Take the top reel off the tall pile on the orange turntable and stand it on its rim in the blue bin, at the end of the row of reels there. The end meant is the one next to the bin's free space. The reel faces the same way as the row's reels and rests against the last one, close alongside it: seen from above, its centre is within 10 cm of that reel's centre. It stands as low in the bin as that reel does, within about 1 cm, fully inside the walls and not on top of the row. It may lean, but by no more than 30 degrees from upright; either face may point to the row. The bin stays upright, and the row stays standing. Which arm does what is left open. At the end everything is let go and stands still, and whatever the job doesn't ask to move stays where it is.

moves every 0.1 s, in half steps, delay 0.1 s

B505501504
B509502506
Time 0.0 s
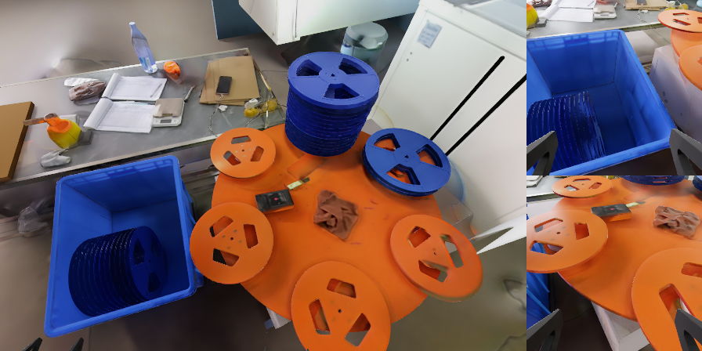C556 R514663243503537593600501497089e502649084 L390658248502535594600499498089e393650089 E500544

B514504507
B517505508
B519506509
B519506509
B519506509
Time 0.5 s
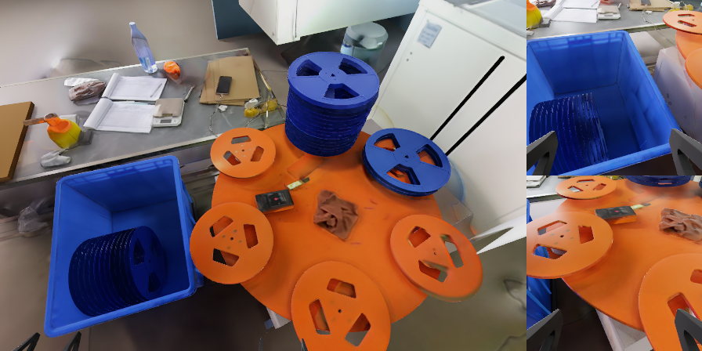C556 R511663248501537593600501498089e502649089 L387658250500535594600499500089e393650091 E500544

B519506508
B519507508
B519507508
B519507509
B519507509
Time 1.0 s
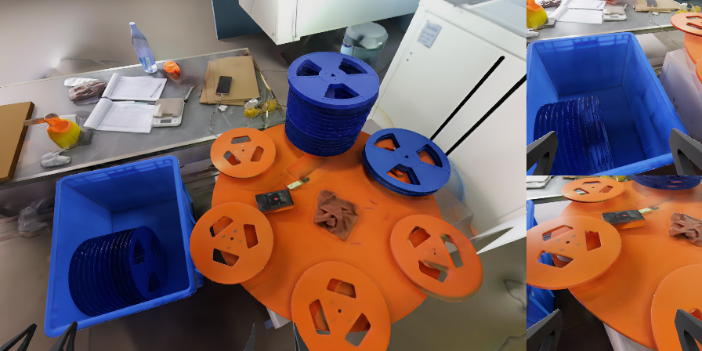C556 R507663255499537593600501501089e502649096 L383658255498535594600499502089e392650096 E500544

B519506509
B519506508
B519506508
B518506508
B518507509
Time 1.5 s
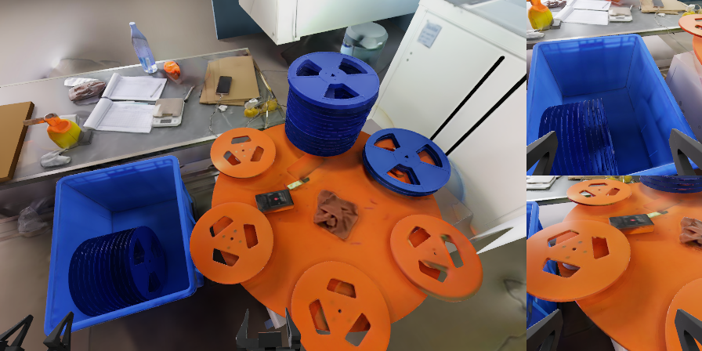C556 R502663263497537593600501503089e501649103 L379658260496535594600499505089e392650101 E500544

B518507509
B519507509
B519506509
B519506508
B519506508
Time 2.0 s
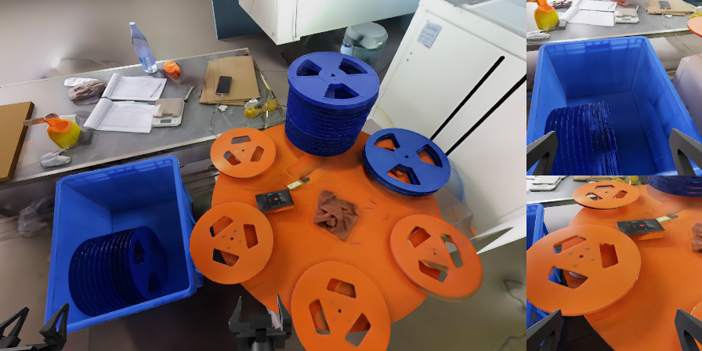C556 R498663270495537593600501505089e500649110 L374658264494535594600499507089e391650105 E500544

B519506508
B519506508
B519507509
B519507509
B519507509
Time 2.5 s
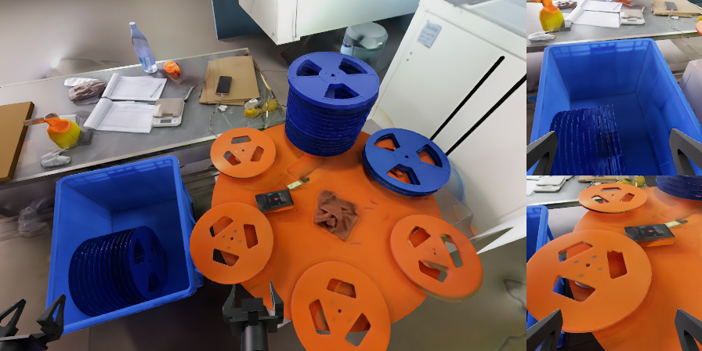C556 R493663277493537592600501507089e499649118 L370658268492535593600499509089e390650110 E500544

B519506509
B519506508
B519506508
B519506509
B519506508
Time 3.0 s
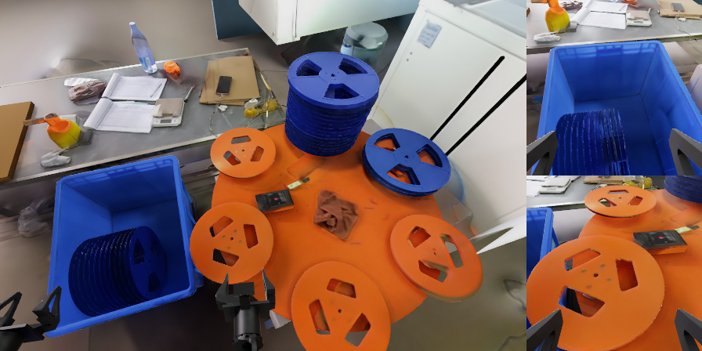C556 R489663283491537592600501510089e498649125 L365658272489535593599499511089e389650115 E500544

B519506508
B519507508
B519507509
B519507509
B519506509
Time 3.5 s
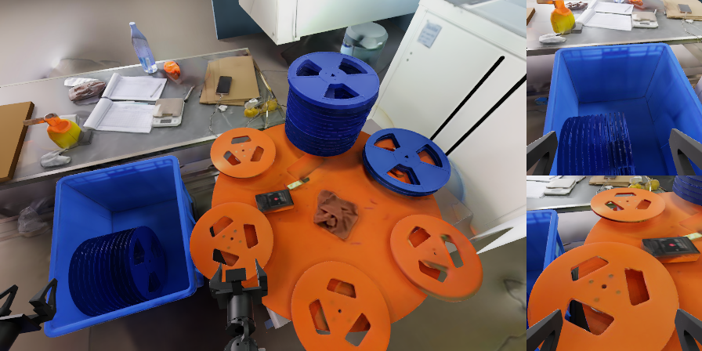C556 R484663290489537592599501512089e497649132 L361658276487535593599499514089e388650119 E500544

B519506509
B519506508
B519506508
B519506508
B519506508
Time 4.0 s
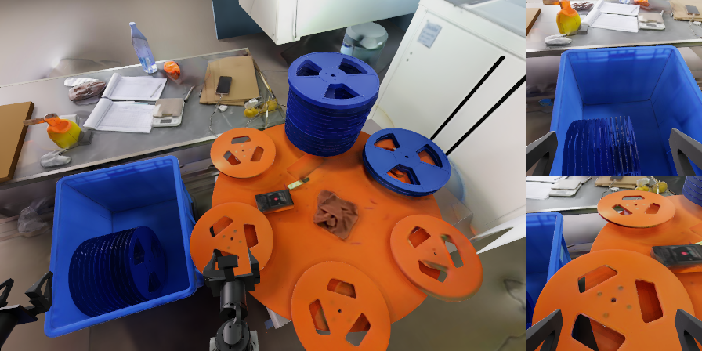C556 R479663297487537592599501514089e495649139 L356658280485535593599499516089e387650124 E500544

B519506509
B519507509
B519507509
B519507509
B519506508
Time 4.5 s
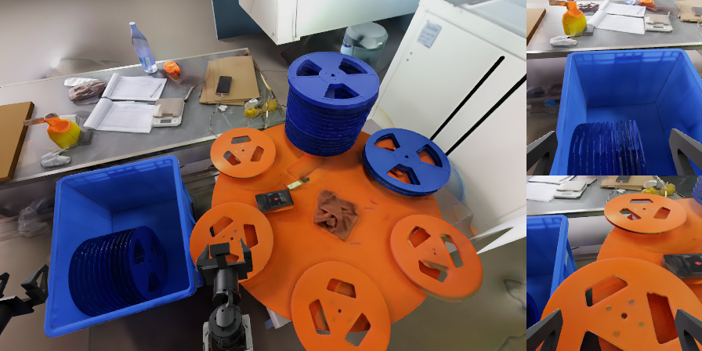C556 R473663304484537591599501516089e494649146 L351658284483535592598499518089e386650128 E500544

B519506508
B519506508
B519506509
B519506509
B519506509
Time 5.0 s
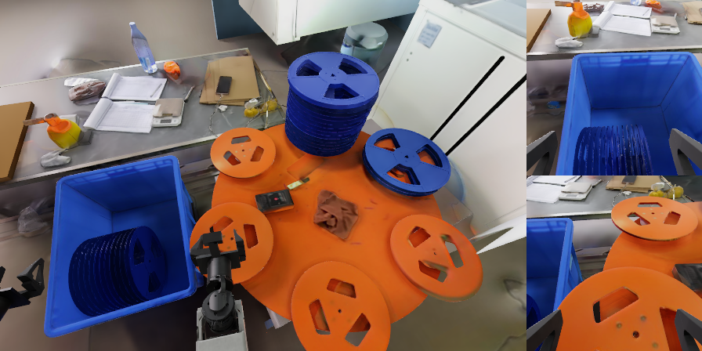C556 R468663310482537591598501519089e492649153 L346658287481535592598499520089e384650133 E500544

B519506509
B519506508
B519506508
B514505506
B509504503
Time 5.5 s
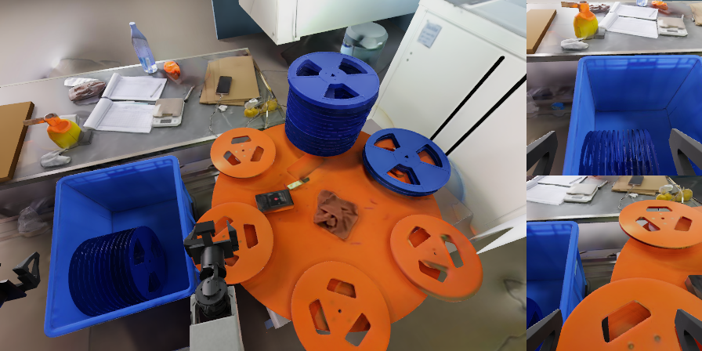C556 R463663316480537591598501521089e490649159 L342658291479535591597499523089e383650137 E500544

B505503502
hold
hold
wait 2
R509492512503496495500
R521484525507492489500
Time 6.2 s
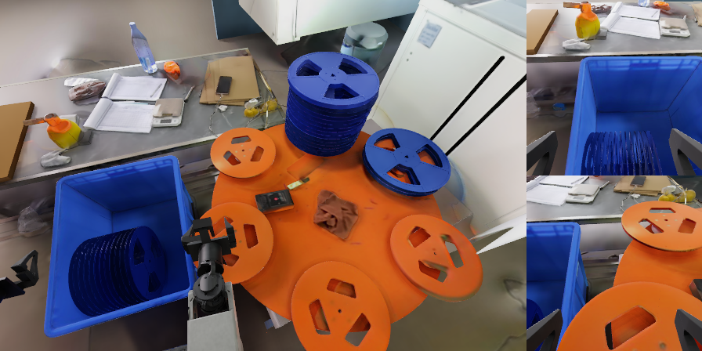C556 R461663318480537590598501522089e491649162 L340658292479535591597499523089e382650138 E500544

R538476541509486479500
R547470554512484474500
R539474546511486478500
R537474545509488479500
R540472548509486477500
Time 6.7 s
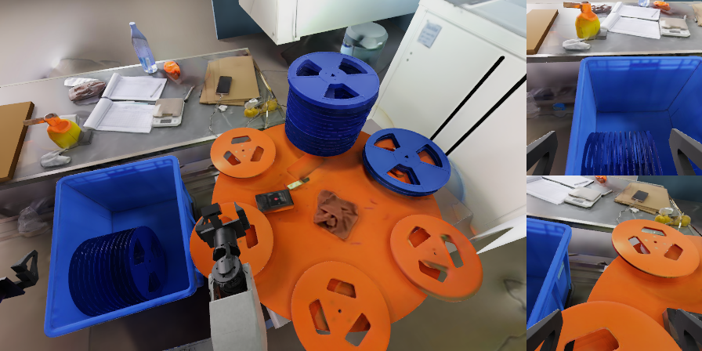C556 R470657327476534591593483531089e506650172 L340658292479535591597499523089e382650138 E500544

R535478543507486479500
R547474547509488477500
R546474549508486475500
R541478544507488477500
R547472547507490477500
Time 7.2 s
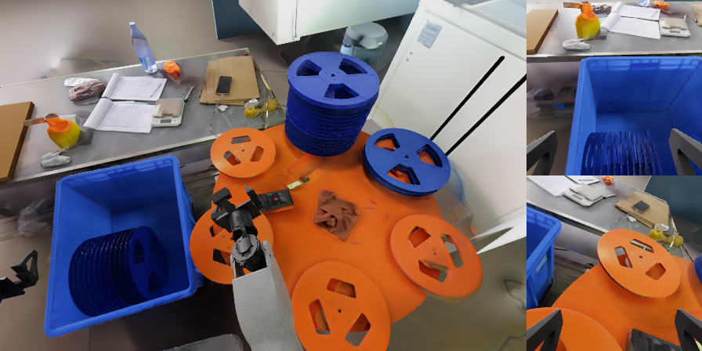C556 R479652337471534589584465541089e521648184 L340658292479535591597499523089e382650138 E500544

R549474548506488475500
R545480545503490476500
R553474549506490475500
R552474551504490474500
R551480546501492476500
